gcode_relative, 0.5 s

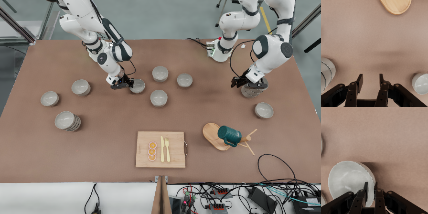R 316 -233 37, -2 28 -96, 2 -96 -28, 16. L 400 502 192, -3 -18 -98, 3 -98 18, 41. Camera 875 6 1047, -35 0 -94, 0 100 0

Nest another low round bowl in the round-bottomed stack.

T1 G91 G1 X29.1 Y-43.2 Z43.0 A0.0 B0.0 C0.0 S0.3
T2 G91 G1 X3.6 Y-67.1 Z-13.8 A0.5 B-0.5 C-0.4 S41.0
